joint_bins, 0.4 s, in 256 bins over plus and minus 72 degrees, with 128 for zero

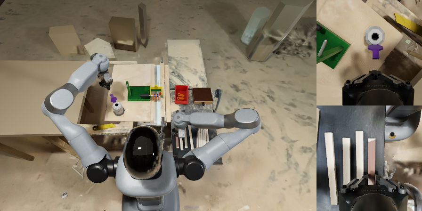R joints -124 -39 72 133 -13 15 -59, 291 -205 8, 5 -1 -100, -1 100 -1, 17. L joints 111 60 -60 -75 -30 -31 70, 572 290 199, 8 5 -100, -58 81 0, 0. Camera -161 -40 1215, 51 -2 -86, -2 -100 2

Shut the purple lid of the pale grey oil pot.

128 128 128 128 128 128 128 0 129 127 129 127 130 128 126 0
